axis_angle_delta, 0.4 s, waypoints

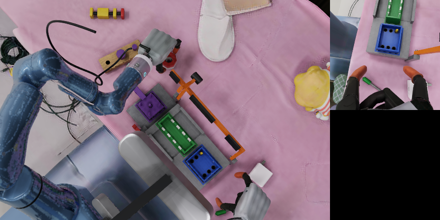R 336 -139 107, -9 45 -89, 99 16 -2, 74, tips 29 86 131, 23 149 140, 4 69 73, -14 77 68, -33 79 67. L 471 247 33, 7 -25 -97, 96 29 0, 52, tips -17 86 127, -3 132 151, 7 71 81, 25 77 72, 45 80 77. Camera 223 -9 1374, 10 11 -99, 74 -67 0

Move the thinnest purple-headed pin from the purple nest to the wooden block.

right position: 0.2 0.3 0.2; rotation: -0.23 -0.70 0.68 8.0; gripper: 3.3; thumb: -0.1 1.5 -1.3; index: 0.0 -1.9 -0.1; ring: 0.0 0.0 0.0
left position: 0.0 0.1 1.2; gripper: 6.0; thumb: 0.0 0.1 -0.1; index: 0.0 -0.1 0.0; little: 0.0 0.0 0.0
